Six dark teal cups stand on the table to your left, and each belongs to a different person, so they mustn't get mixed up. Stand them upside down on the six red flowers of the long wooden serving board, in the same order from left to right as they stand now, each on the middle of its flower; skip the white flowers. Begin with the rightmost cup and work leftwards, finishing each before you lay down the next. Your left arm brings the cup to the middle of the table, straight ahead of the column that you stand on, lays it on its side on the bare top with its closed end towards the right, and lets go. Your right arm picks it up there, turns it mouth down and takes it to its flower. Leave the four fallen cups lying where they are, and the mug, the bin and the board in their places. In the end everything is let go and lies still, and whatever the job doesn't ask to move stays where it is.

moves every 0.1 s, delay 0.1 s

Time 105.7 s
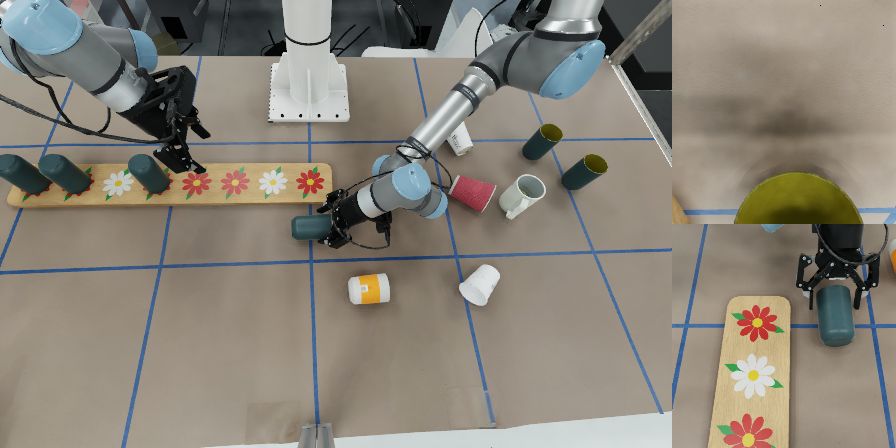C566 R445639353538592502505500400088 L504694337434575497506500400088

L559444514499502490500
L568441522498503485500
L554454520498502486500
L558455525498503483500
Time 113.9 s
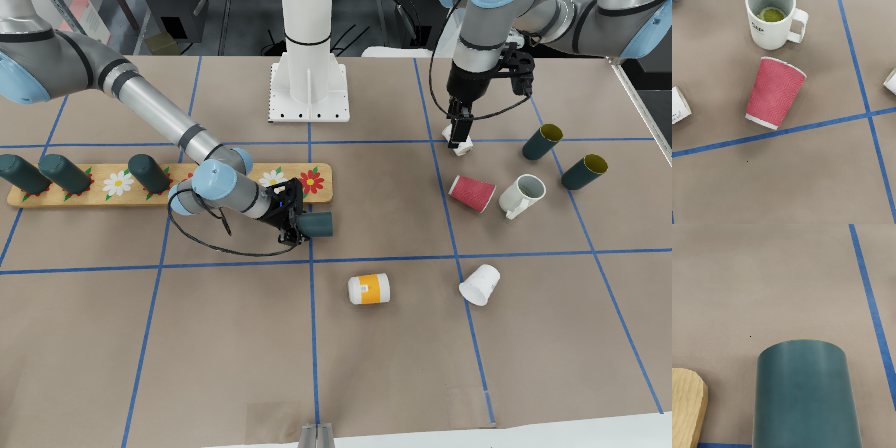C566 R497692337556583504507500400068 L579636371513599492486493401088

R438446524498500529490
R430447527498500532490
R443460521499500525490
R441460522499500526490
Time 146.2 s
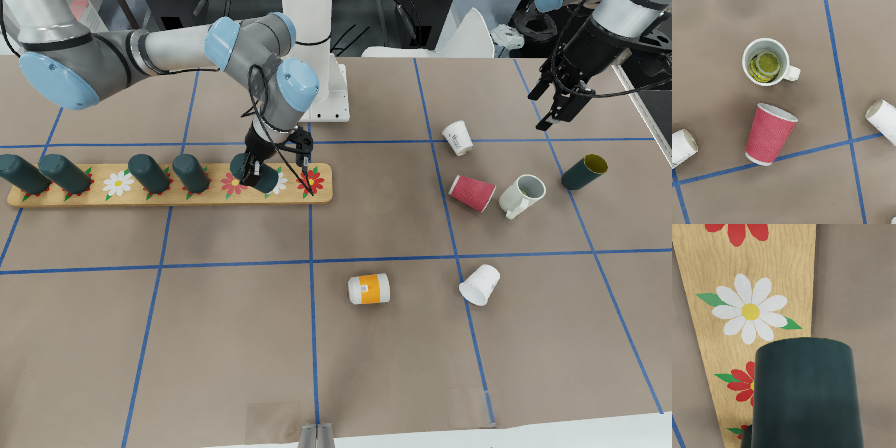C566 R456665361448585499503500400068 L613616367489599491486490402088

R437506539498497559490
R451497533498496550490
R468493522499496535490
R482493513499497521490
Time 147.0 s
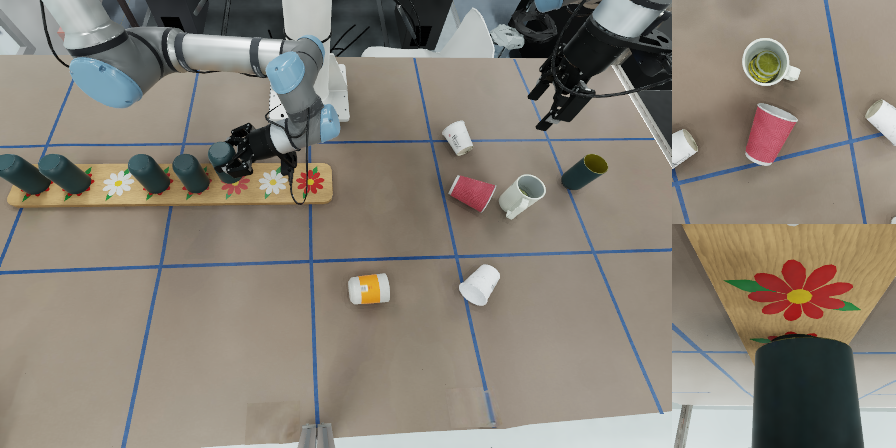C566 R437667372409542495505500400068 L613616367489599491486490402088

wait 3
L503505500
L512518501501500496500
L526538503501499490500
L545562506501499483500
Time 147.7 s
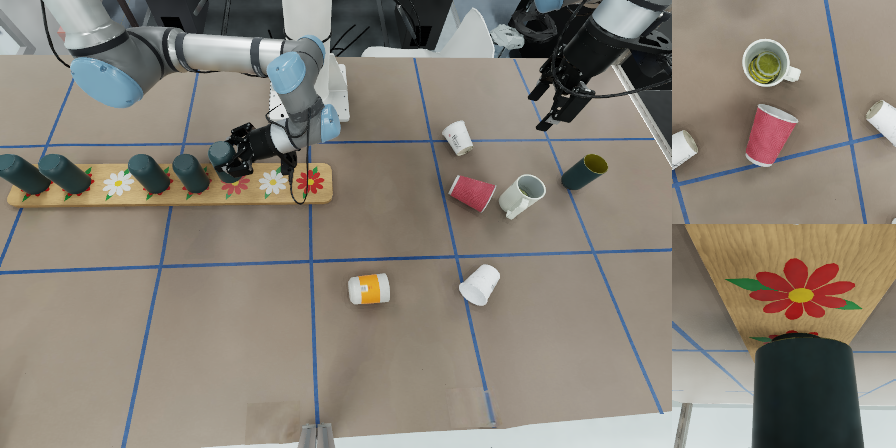C566 R437667372409541495505500400068 L614618367491599492486490402088

L563583512501499476500
L582599518500501470500
L568580517500501475500
L580584523499503472500
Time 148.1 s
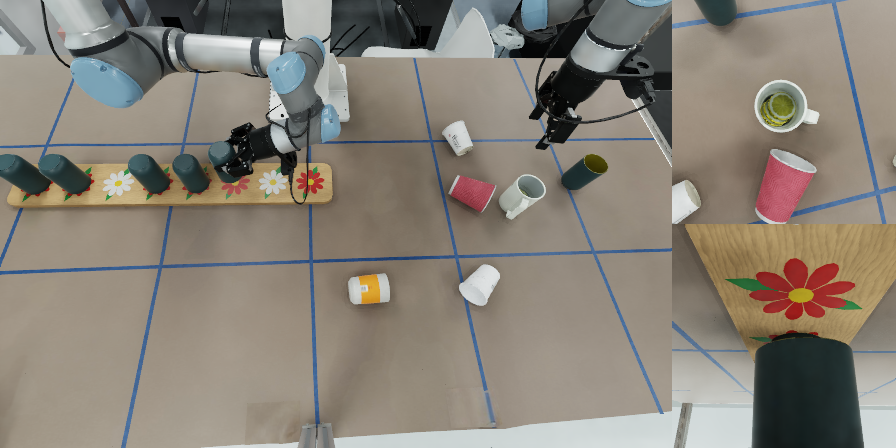C566 R437667372409541495505500400068 L627635369507599492485494401088

L590583529498505469500
L574565524498505475500
L586565529497507472500
L594560532495510470500
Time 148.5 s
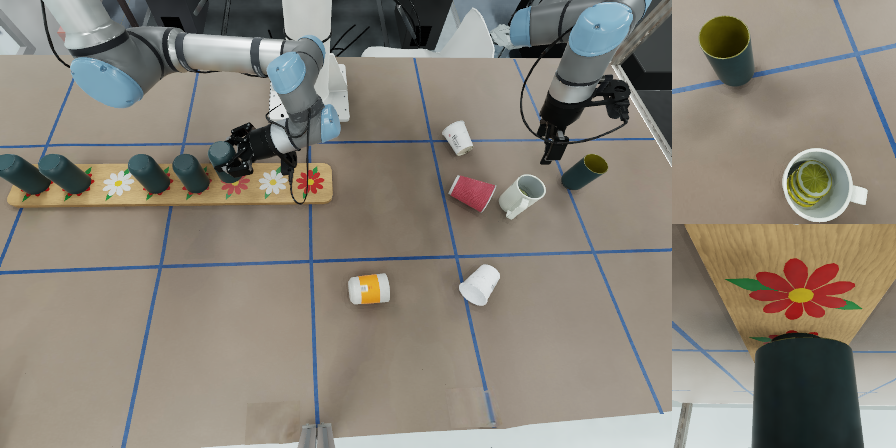C566 R437667372409541495505500400068 L646654375530595491481497402088

L604555535493513467500
L607546535492516466500
L602533532491518468500
L590520527491518472500
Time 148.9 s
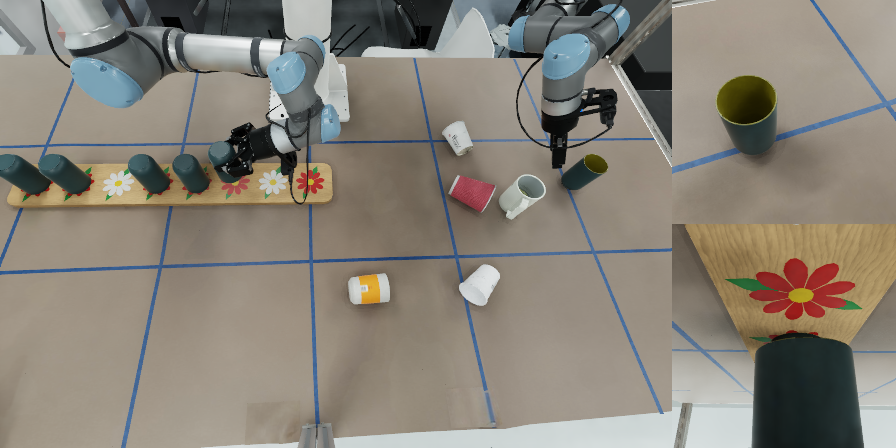C566 R437667372409541495505500400068 L673669384555581481469499405088

L574510520492516477500
L554504514494513484500
L534501508496509490500
L520500505498505494500
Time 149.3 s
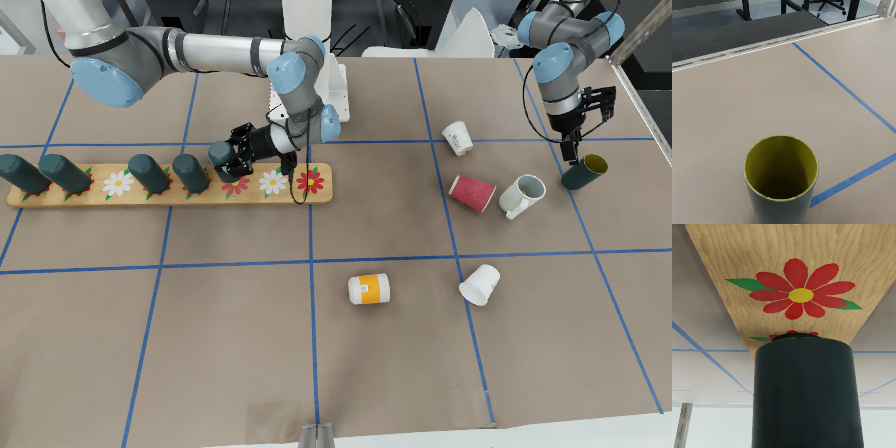C566 R437667372409541495505500400068 L689672389565569469457500410088

L510500503499503497500
L505500502
L503500501
L502500501
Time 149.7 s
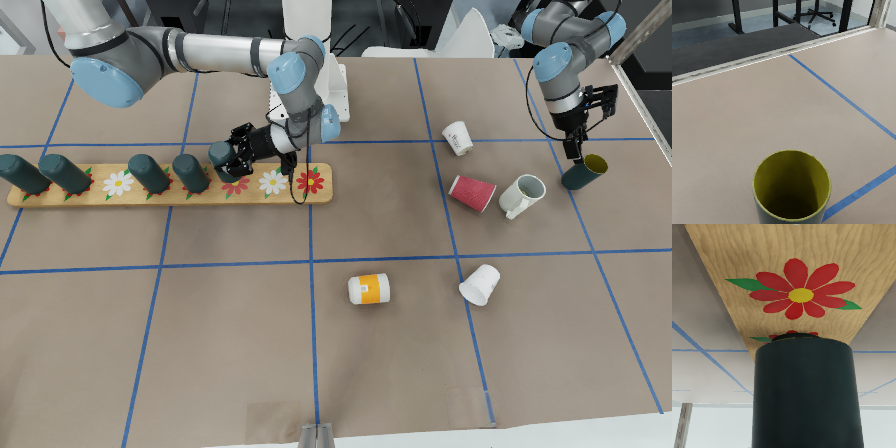C566 R437667372409541495505500400068 L691672389566567467455500411088

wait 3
R499504500 L504504498
R499507500 L507508496
R499511500 L510511494
R499514500 L511514492
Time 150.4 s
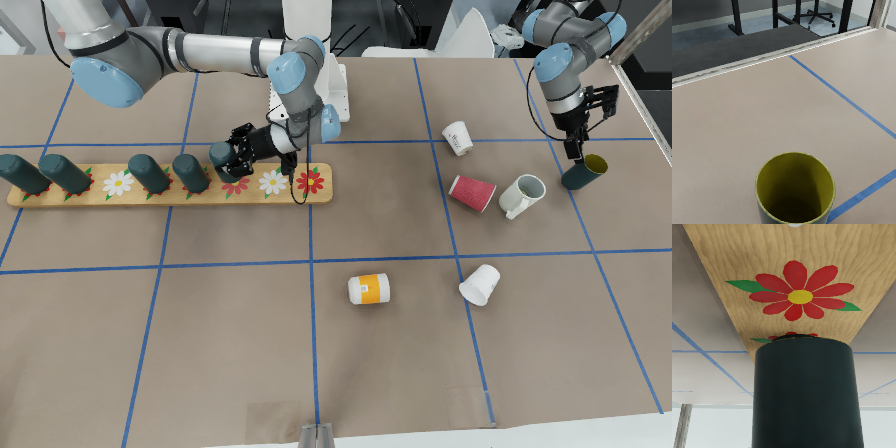C566 R437668372409542495506500400068 L693672390566567467455500411088

R498516500 L512515491
R498516501 L512515491
R498517501 L513515491
R498517501 L513515491
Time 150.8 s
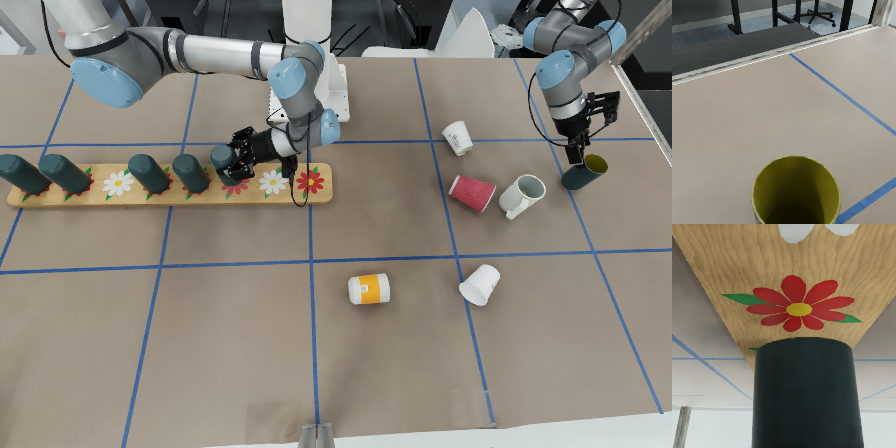C566 R437671372409542495506500400068 L696676388566567467455500411088

R498517501 L513515491
R498517501 L513515491
R499517501 L513515491
R499517501 L513515491
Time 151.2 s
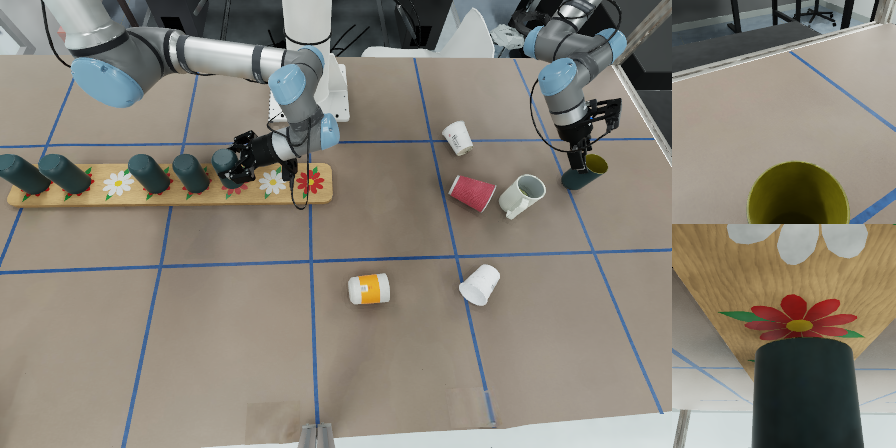C566 R437675372409542495506500400068 L699679386566567467455500411088

R499515501 L513515491
R498513501 L513515491
R498510501 L511513492
R498508501 L509511493
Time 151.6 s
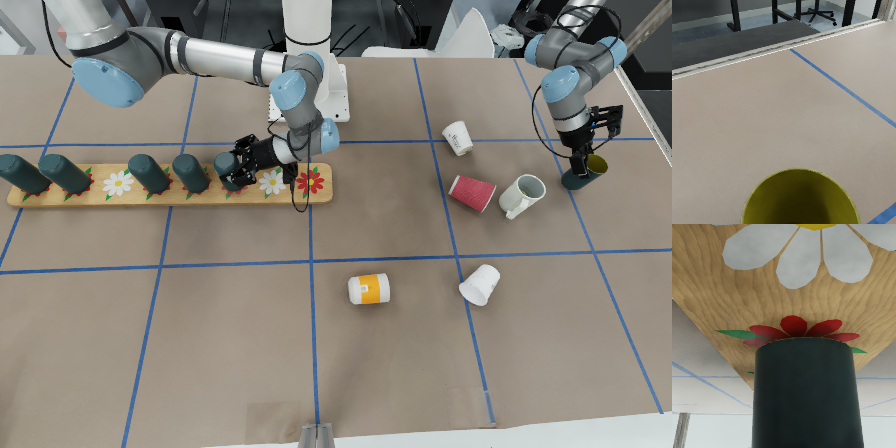C566 R437678372409542495506500400068 L703683384566567467455500411088

R498506501500500501520 L505508495500500500460
R499504501500500501520 L503505496500500500460
R499503501500500501520 L501503497500500500460
R499502501500500500520 L499502498
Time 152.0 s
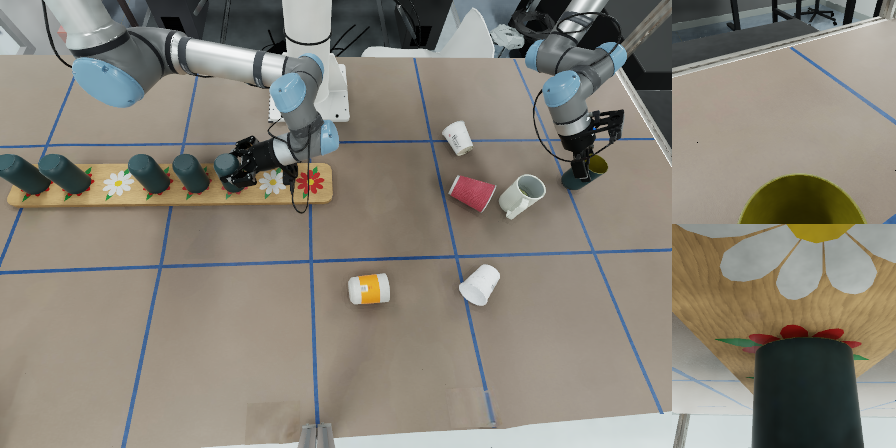C566 R437679372409541495506500400068 L705685383566567467455500411083

R499501501500500500520 L499501498500500500460
R500501501500500500505 L498501499500500500460
L498501499500500501460
L498501499500500501460
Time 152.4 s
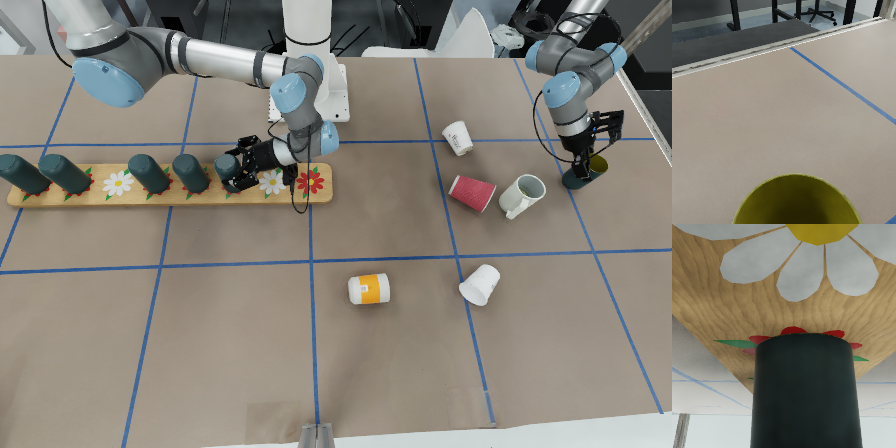C566 R437680372409541495506500400088 L705685383567567467455500411069

L498501499
L498500499
L498500499
L498500499
hold
R504498500 L498498499
R510495501 L498496499
R515492501 L498493499
R521490501 L498491499
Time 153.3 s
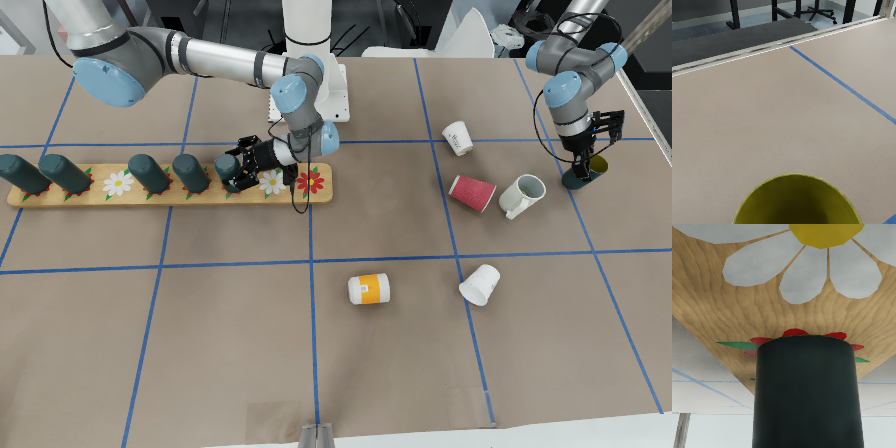C566 R438680372409541495506500400088 L705685383566567467455500411069

R518491501 L499492500
R532481498501499496500 L493481501500498503490
R546470495502499491500 L487471501500497506490
R547462489504498484500 L473462503500495510490
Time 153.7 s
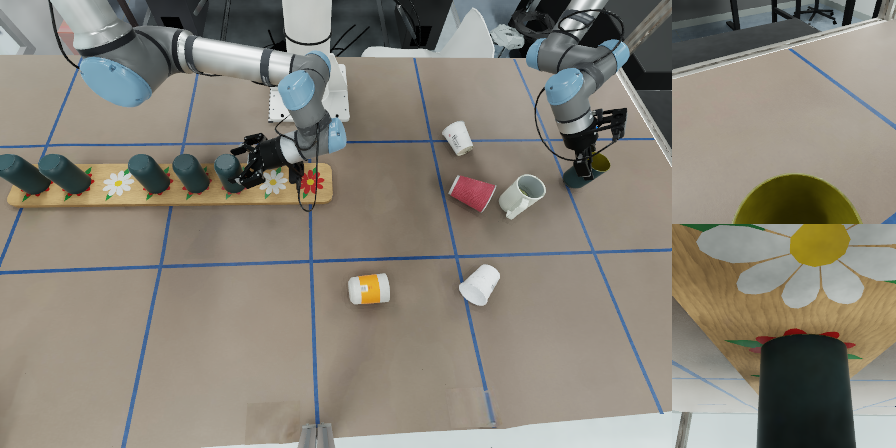C566 R443677373409542495506500400088 L704682383566568467455500411069

R543457483505497477500 L460457504500494514490
R534455479506496472500 L449456505500493516490
R527456476507495468500 L442456506501492518490
R522456475507495467500 L438456507501492519490
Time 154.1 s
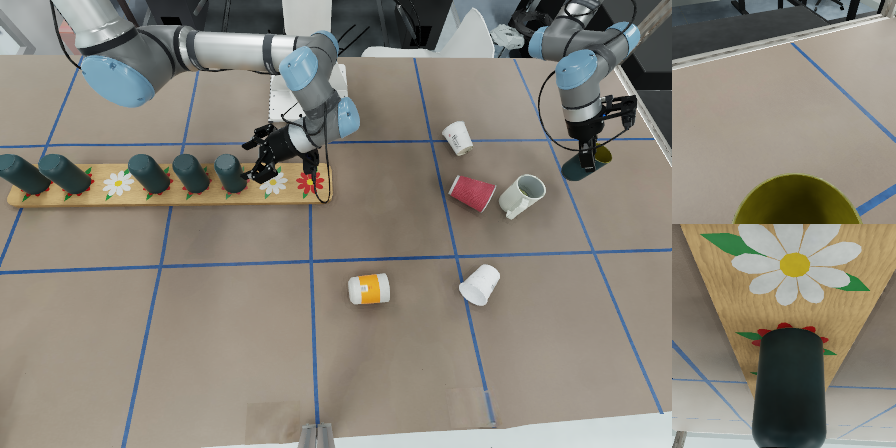C566 R453668370417556495508503400088 L696673384560574470460496409069

R518457474507495466500 L436457507501491520490
R517457474507495466500 L435457507501491520490
R516457474507495466500 L434457507501491520490
R516457474507495466500 L434457507500492520490
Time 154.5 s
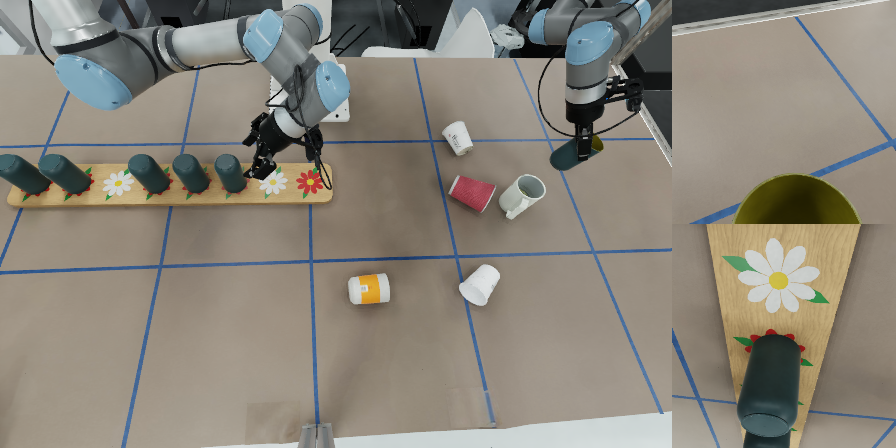C566 R458658364436577497513507401088 L681663385549583474467490406069

R516456474507494466500 L434456508500492520490
R516456474507494466500 L433456507500492520490
R517456474507494466500 L434456508501491520490
R517455475507494466500 L433456507501491520490
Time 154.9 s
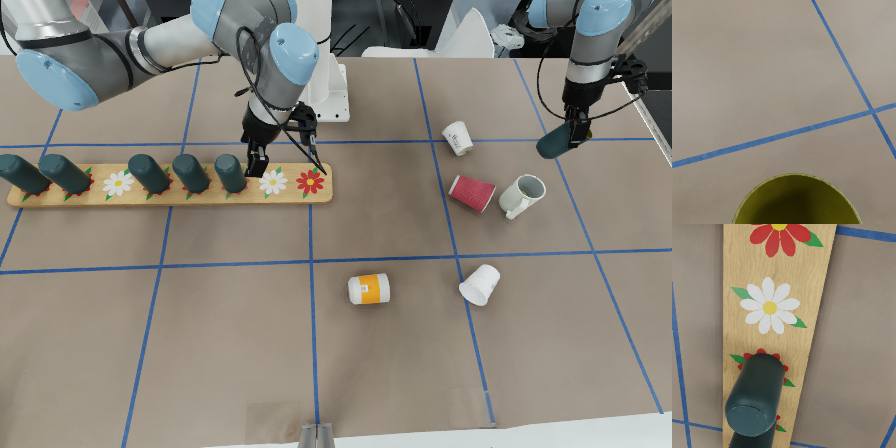C566 R462649358460592500519508402088 L666653387537590478476486404069

R517455475507495466500 L433456507501491520490
R516455475507495466500 L433456507501492520490
R516454475507495466500 L433456507500492521490
R516454475507495466500 L433456507500492520490
